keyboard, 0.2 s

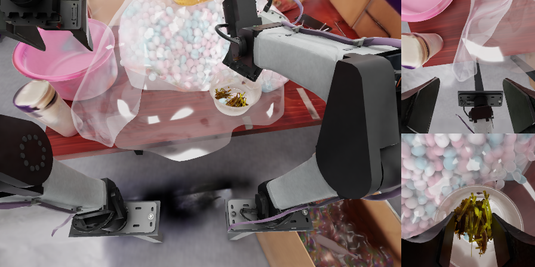R 129 437 469, 31 66 69, 83 17 -53, 48. L -252 263 347, -1 89 46, 100 1 1, 87. Camera 564, 1 87 50, 100 -1 0

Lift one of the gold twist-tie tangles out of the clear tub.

R> r1 x11
